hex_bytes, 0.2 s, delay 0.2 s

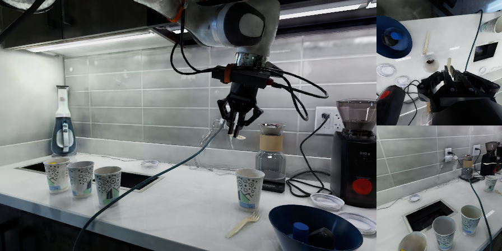R 132 81 612, -16 97 20, -83 -24 50, 10. Camera 327, 0 10 99, 100 0 0

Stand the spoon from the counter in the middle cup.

8BB9318297848BF98DFFF
